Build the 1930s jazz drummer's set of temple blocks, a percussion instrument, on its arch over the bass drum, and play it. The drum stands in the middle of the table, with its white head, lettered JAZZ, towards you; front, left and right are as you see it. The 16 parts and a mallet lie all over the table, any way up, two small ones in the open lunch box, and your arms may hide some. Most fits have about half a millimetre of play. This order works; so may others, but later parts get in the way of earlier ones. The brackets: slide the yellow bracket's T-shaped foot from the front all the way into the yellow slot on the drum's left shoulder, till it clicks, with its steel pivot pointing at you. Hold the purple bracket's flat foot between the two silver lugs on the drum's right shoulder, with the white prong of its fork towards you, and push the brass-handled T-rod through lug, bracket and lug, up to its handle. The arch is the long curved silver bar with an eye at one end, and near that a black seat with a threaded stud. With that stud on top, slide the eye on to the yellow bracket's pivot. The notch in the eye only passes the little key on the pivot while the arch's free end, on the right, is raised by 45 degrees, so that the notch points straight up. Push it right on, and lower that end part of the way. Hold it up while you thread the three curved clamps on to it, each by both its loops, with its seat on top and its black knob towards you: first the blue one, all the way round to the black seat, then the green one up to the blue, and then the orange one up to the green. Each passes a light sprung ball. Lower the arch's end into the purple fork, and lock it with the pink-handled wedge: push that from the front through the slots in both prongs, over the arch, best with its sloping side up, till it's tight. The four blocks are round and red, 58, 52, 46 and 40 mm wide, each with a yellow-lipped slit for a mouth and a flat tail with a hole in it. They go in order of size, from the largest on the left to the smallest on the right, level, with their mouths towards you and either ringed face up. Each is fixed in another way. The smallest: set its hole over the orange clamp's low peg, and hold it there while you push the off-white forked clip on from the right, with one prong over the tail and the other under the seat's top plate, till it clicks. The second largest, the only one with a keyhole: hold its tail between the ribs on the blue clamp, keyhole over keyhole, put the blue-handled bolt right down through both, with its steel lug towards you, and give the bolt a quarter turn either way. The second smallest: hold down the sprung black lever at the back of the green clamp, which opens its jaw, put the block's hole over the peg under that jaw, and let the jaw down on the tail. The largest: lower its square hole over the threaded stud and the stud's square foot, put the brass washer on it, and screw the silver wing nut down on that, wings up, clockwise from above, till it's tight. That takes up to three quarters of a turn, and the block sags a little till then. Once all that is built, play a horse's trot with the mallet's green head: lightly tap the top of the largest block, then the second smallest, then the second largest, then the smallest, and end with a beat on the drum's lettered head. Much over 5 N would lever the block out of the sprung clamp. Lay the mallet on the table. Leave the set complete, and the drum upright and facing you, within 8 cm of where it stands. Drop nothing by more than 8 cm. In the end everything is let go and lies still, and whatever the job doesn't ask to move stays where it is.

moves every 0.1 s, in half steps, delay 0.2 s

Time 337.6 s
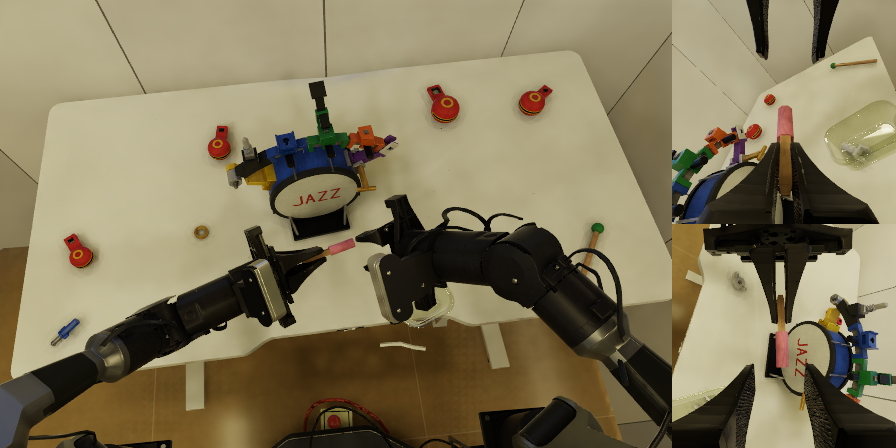C564 R509652316436568534472437573036 L496661320585518549531557424007

R498512499495498496500 L508498494
R498514499495498496500 L507498496
R498514499495498496500 L507498496
R498514499 L507498496
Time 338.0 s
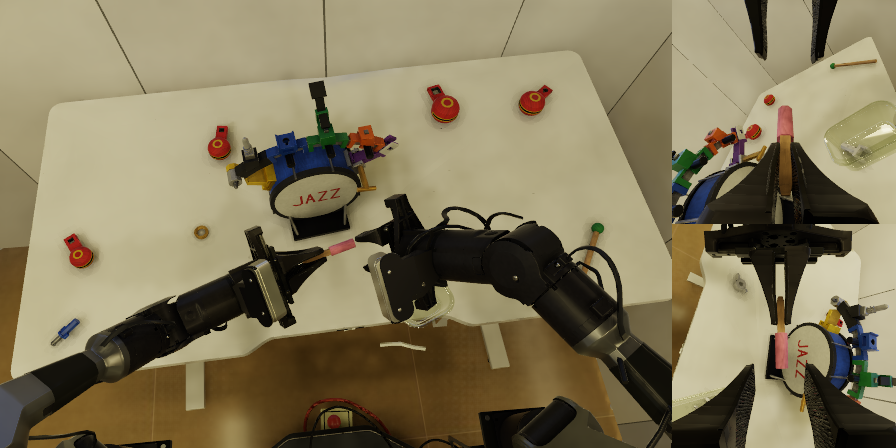C564 R509652316436569534472437573036 L496661320585518549531557424007

R499514498 L507498496
R499514498 L507498496
R498514499 L507498496
R498512499 L507498496
R498512499 L505498497
R499514498
R499514498
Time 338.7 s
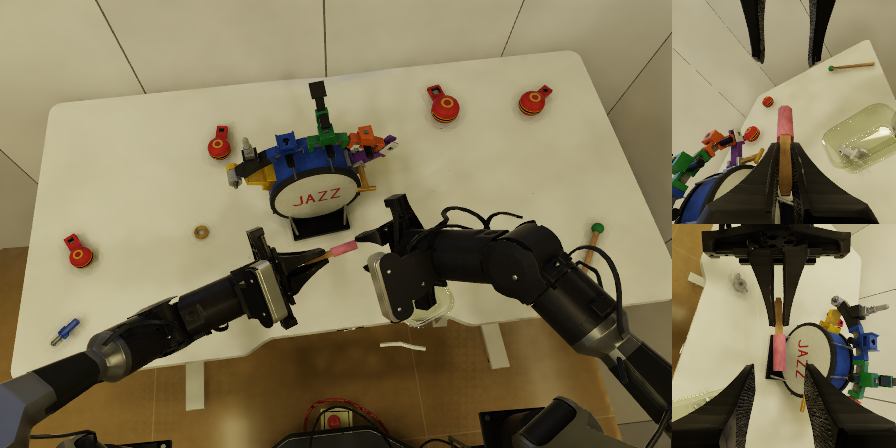C564 R509652316436569534472437573036 L497661320586518548531557424007

R498514499
R498514499
R499514498
R499514498
R498514499
R498514499
R499514498
R499514498
R498514499
R498514499
R493520504495498496507
R487528509495500496507
R479538517
R471540521
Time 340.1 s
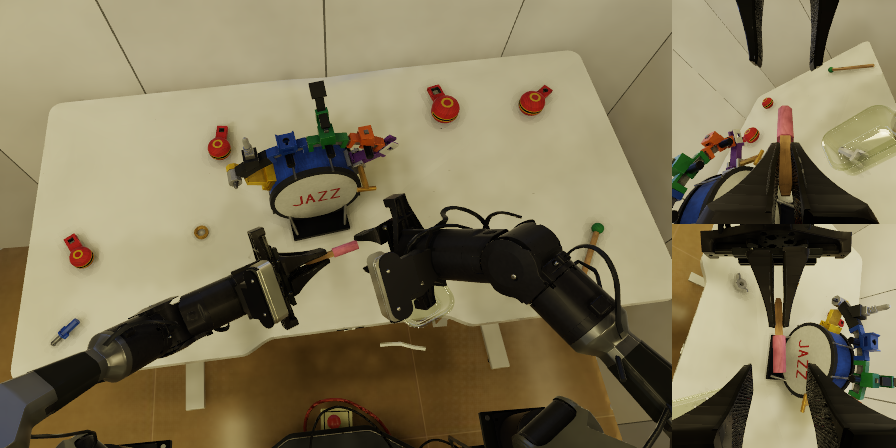C564 R509653316436569533471438573042 L497660320586517548531557424007

R477538516
R476538510
R479538507
R482536503495498496500
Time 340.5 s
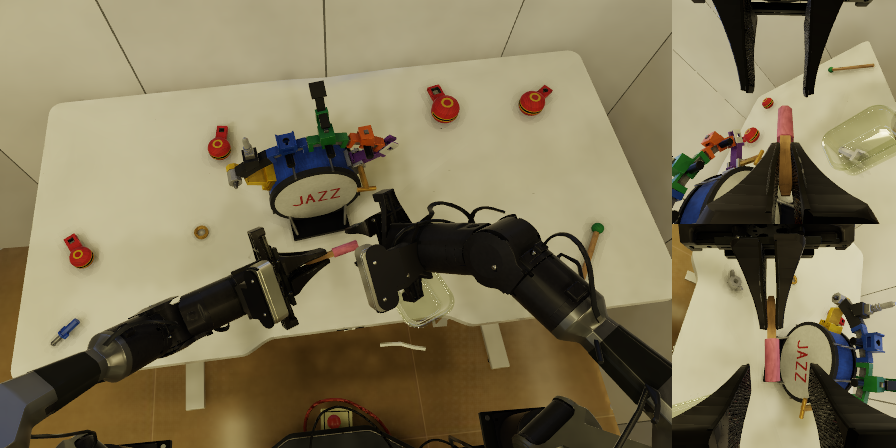C564 R506656320436569534472438573042 L497660320586517548531557424007

R485534502495498496500
R485534500
R485534500
R485534500
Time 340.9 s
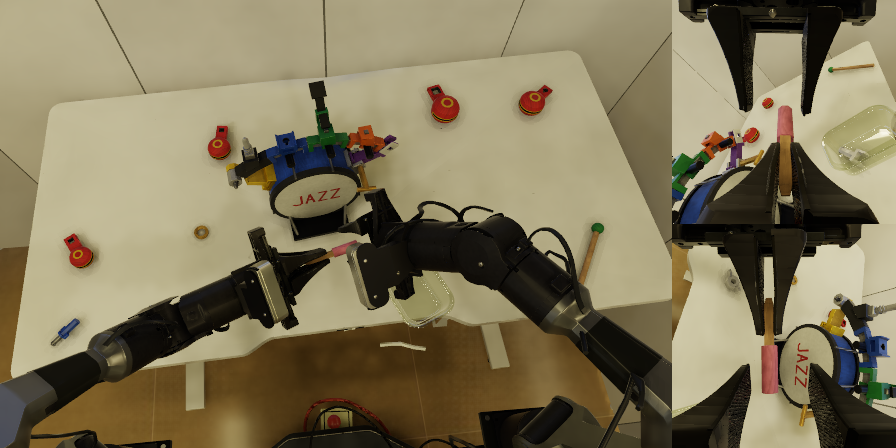C564 R504659321436569534472438573042 L497660320586517548531557424007

R485534500
R485534500
R490530497
R495526496
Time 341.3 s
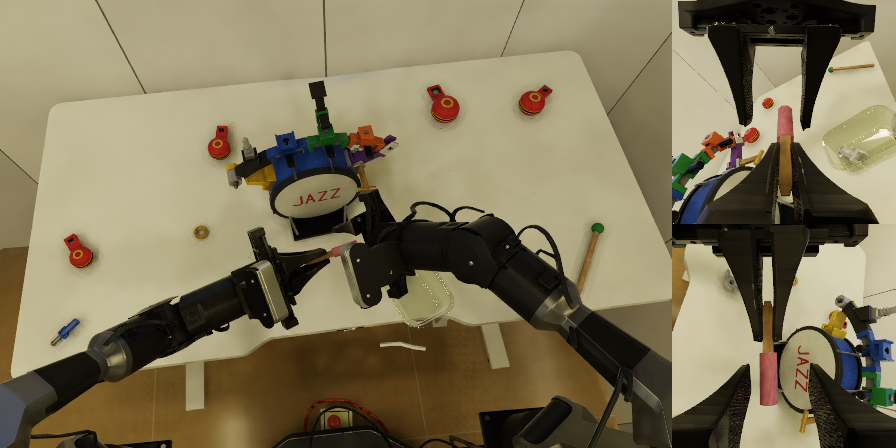C564 R502661322436569534472438573042 L497660320586517548531557424007

R497522495495498496460
R495522494495498496460
R498522493495498496473
R496516499496500499489 L502502494
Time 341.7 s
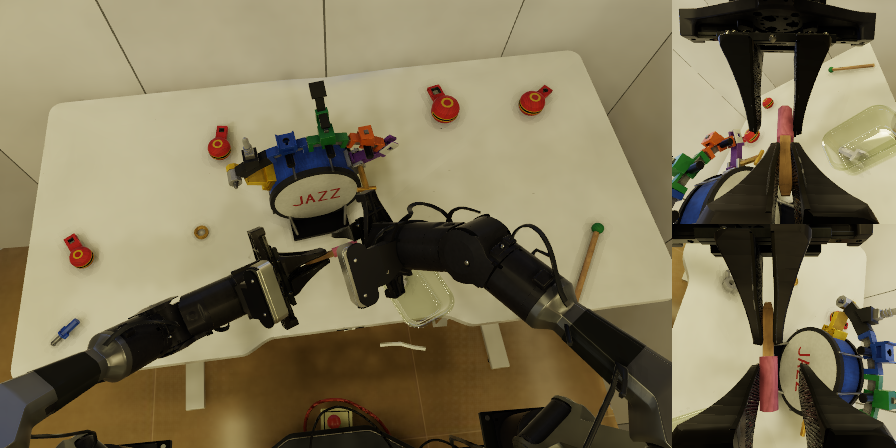C564 R502662322437570533471439573012 L497660320586517549532556424007

R496516499496500499489 L501502496
R496518499496500499489 L501502496
R494516498 L501502496
R494516498 L501502496
R494516498 L501502496
R496516499 L501502496
R496516499 L501502496
R496516499
R494516498
R494516498
R494516498
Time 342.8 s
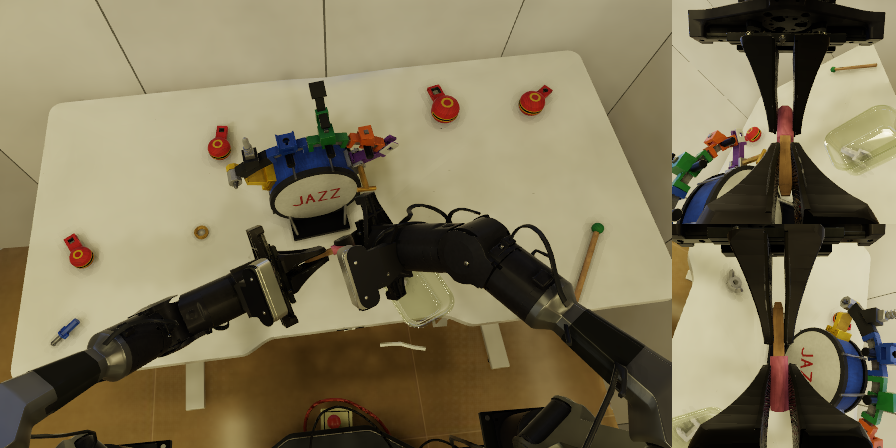C564 R502662321437570533470439573012 L497660320586517549532556424007

R496516499
R496516499
R496516501
R496516501
R496514499
R494514498
R494514498
R496514501
R496514501
R496514501
R494514498
R494514498
R496514501
R496514501
R496514501
R496512501
R496512501 L500500500500500500516
R496512501 L500498500502500501516
R498510501 L500498500502500501511
R499508498 L495498509
R499508496 L493500508
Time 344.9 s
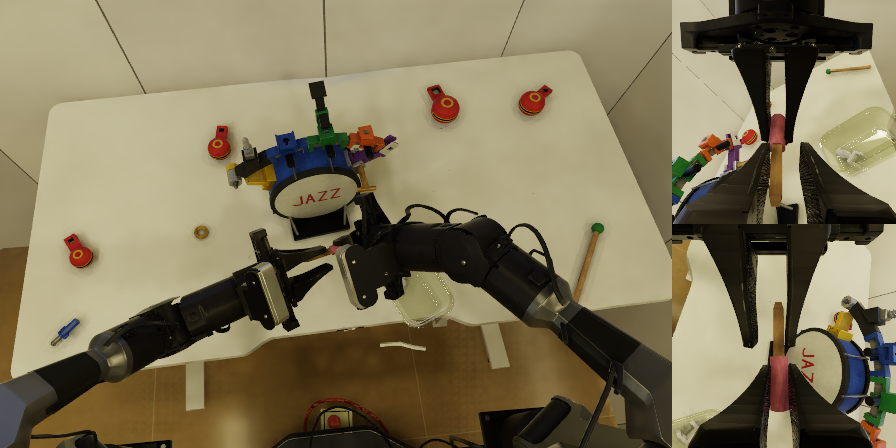C564 R501663322437570533471439574012 L498660319587517547530557423022

R499508496 L493500508
R499508496 L493500508
R499508496 L493500508
R499508496 L493500508
R501508496 L493500508
R501508496 L493500508
R501506496 L493500508
R501506498 L493500508
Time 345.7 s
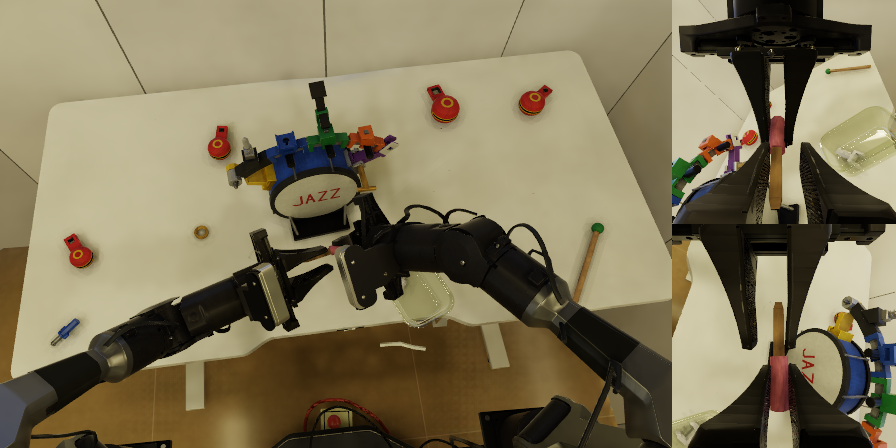C564 R501663322437570533471439574012 L498660319587517547530557424022

R501506498 L493500508
R501504498 L493500508
R501504498 L493500508
R501504496 L494500507
R501504496 L496500505
R501504496 L496500505
R501504498 L496500505
R501504498 L497500503
R501504498
R501504498
R501504498 L497500503
L497500503
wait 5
L483498493
L471496485
L468498480
L480502482
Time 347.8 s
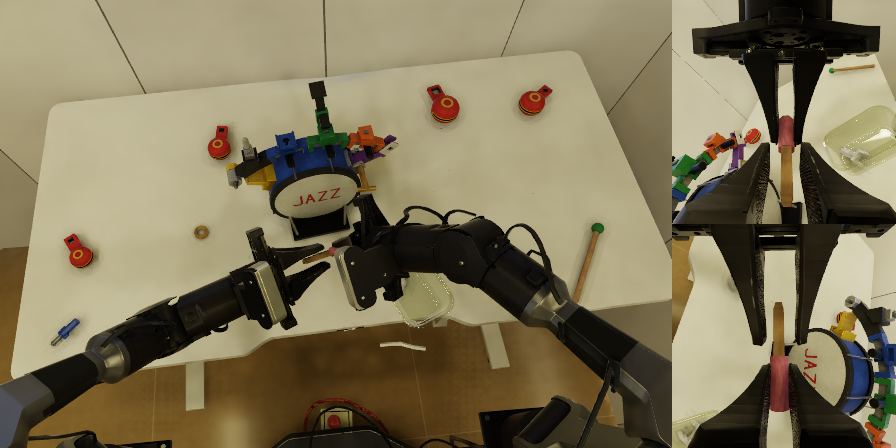C564 R501664322437570532471440574012 L495659319586517549532557425022

L484500483
L486500483
L486500483
L486500483
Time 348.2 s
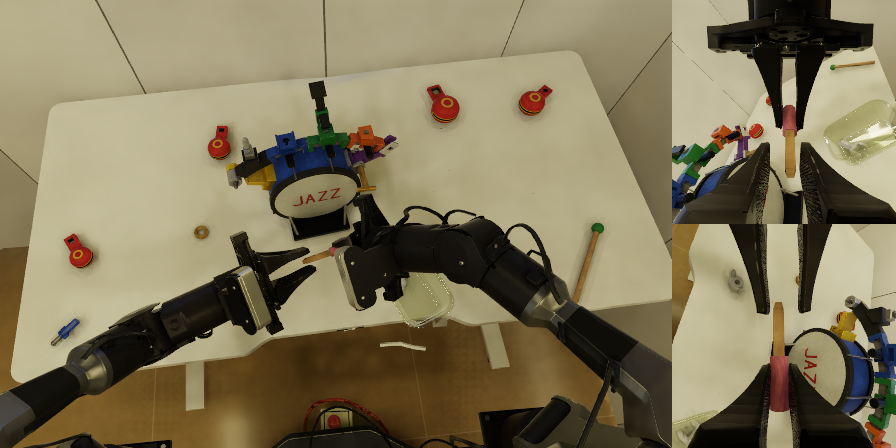C564 R501664322437570532471440574012 L491659317585517549532558425022

L488498484
L488496484
L490498485
L496498486
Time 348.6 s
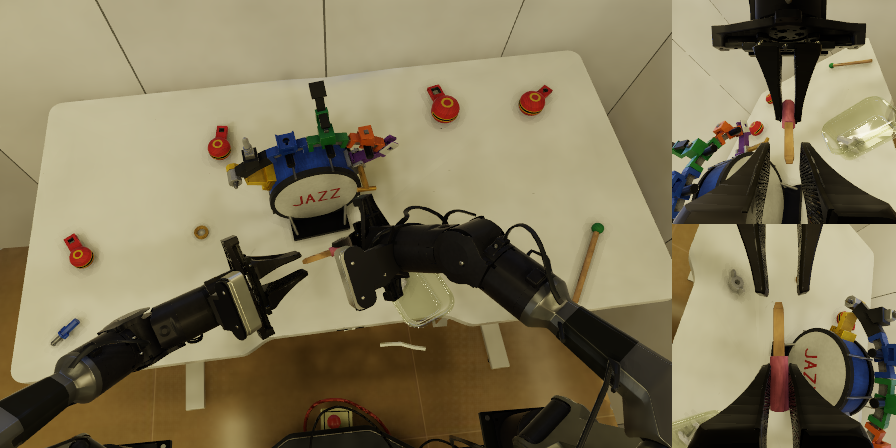C564 R501664322437570532471440574012 L488659316585518549532558425022

L501500488
L503500490
L502500492
L502500492
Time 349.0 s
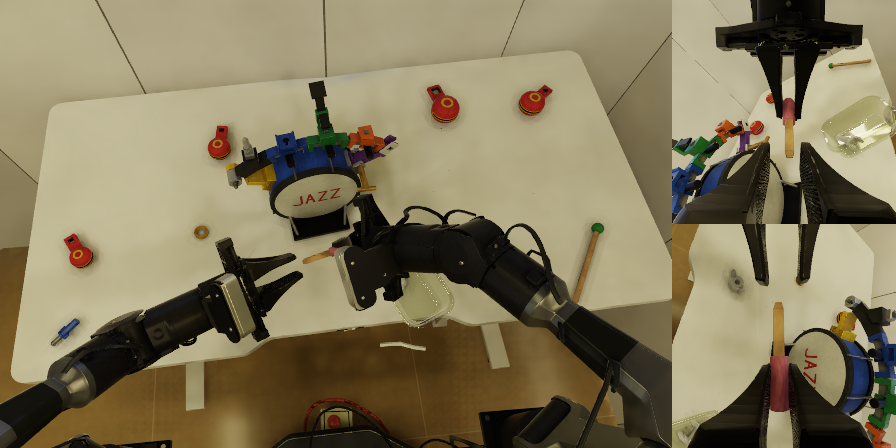C564 R501664322437570532471440574012 L487658315585518549532558425022

L504500493
L505500491
L505500491
L504500493
L504500493
L502500492
L502500494
L504500495
L504500493
L504500493
L504500493
L504500493
L504500493
L504500495
L504500495
L502500494
L502502494
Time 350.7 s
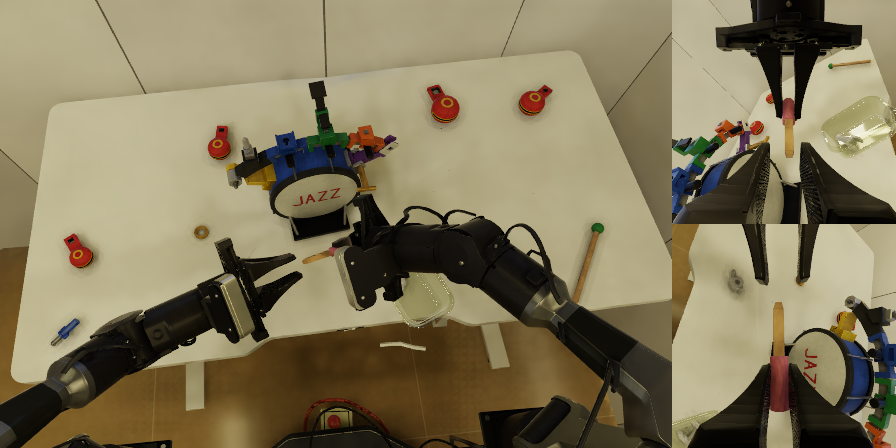C564 R501664322437570532471440574012 L487658315585517549532558425022

L502502494
L504500495
L504500495
L504500495
R505502504495506503490 L501500496491500495540
R508504509490510505490 L499500498486496490540
R514506517482520511490 L494502500475490485540
R519510526475528516490 L491502502466484480524
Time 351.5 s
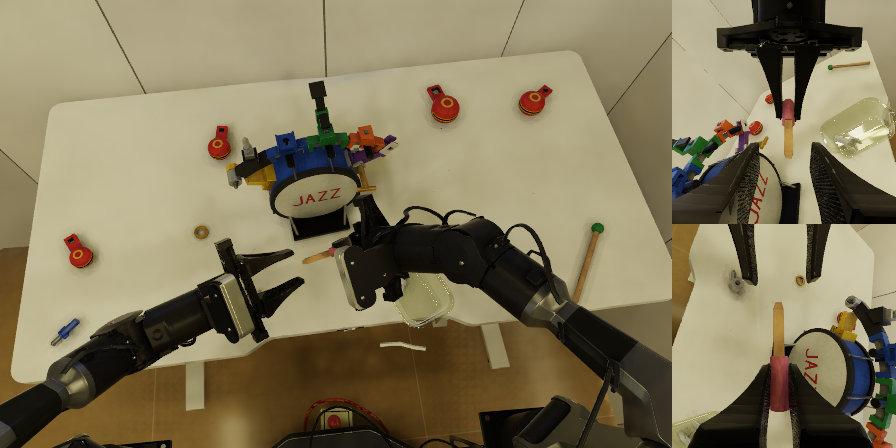C564 R501664321436570532472441576012 L487658315585517549533555423056

R522512531470532518490 L491502502461482476511
R522512531467534520490 L491504504457482475500
R523512529467534520490 L489506503457482475500
R523512529467534520490 L489506503457480475500
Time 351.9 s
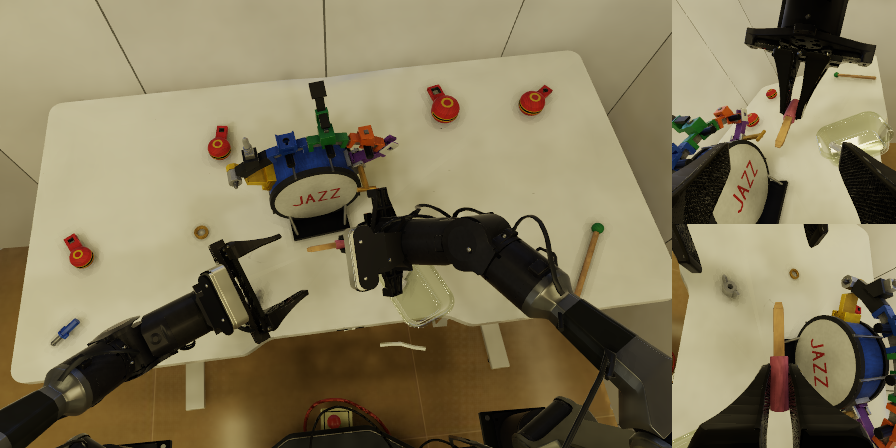C564 R503666326435569532491452587012 L485658316582516554547535419080

R523512529470534518490 L491506504457480477500
R523512529470534518490 L491506504457480477500
R523512529470534518490 L491506504457482477500
R525512530467532520490 L491504504457482475500
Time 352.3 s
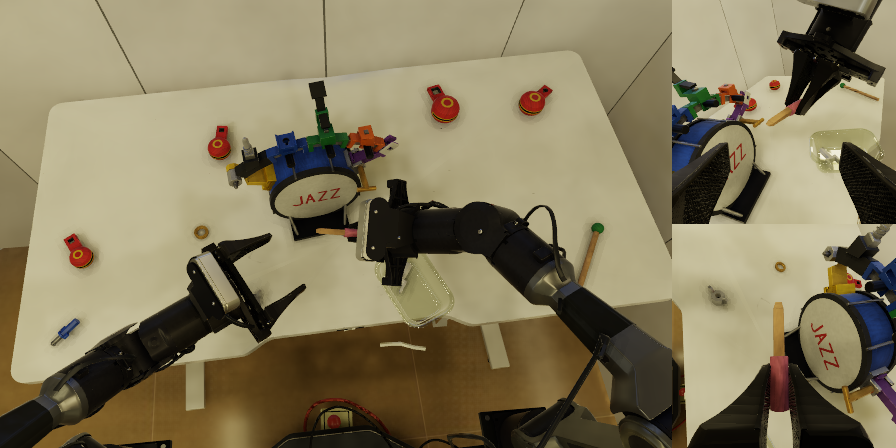C564 R506667330434568532513468594012 L483659316578518560559509420080

R525512530467532520490 L491504504459482476500
R523512529467532520490 L490502505459480476500
R523512528469534520490 L490500505459480476500
R523512528469534520490 L492498506459480476500
